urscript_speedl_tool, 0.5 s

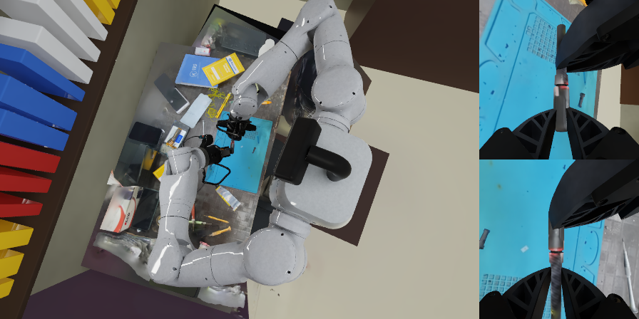R -24 1029 272, -18 94 -28, -98 -16 9, 11. L -33 1028 209, 60 73 32, 77 -64 0, 16. Camera 1091, 0 99 16, 100 0 0

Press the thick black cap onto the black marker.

speedl(in_tool([-0.001, 0.000, 0.001, 0.00, 0.00, 0.00]), a=5) # right
rq_move(255) # right
speedl(in_tool([0.019, -0.001, 0.010, 0.00, 0.00, 0.00]), a=5) # left
rq_move(255) # left
